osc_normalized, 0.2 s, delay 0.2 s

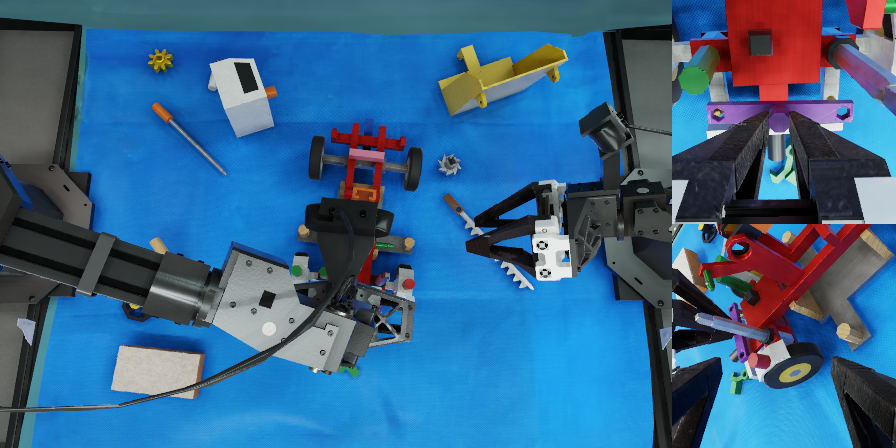R -23 -151 144, 3 88 -47, 60 -40 -70, 61. L -100 -3 74, 20 -12 -97, -11 -99 10, 11. Camera -136 20 657, 23 -1 -97, 1 -100 1

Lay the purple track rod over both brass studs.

[0.000, 0.000, 0.000, 0.000, 0.000, 0.000, -0.96, -0.006, 0.012, 0.003, 0.000, 0.000, 0.000, 1.00]
